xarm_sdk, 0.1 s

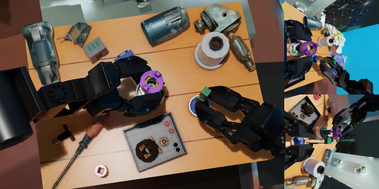R 365 -102 108, 48 72 -50, 84 -54 1, 19. L 390 19 148, 34 -76 -55, -92 -40 -1, 50. Camera 192 28 1016, 19 1 -98, 7 -100 0
right.set_servo_cartesian([365.3, -102.1, 107.9, 178.3, -60.0, 58.7])
right.set_gripper_position(200)
left.set_servo_cartesian([390.3, 18.5, 148.1, -179.4, -56.3, -66.8])
left.set_gripper_position(517)

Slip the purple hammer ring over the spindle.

right.set_servo_cartesian([365.3, -102.1, 107.8, 178.3, -60.0, 58.6])
right.set_gripper_position(63)
left.set_servo_cartesian([389.4, 18.5, 140.9, -179.8, -56.1, -66.4])
left.set_gripper_position(377)
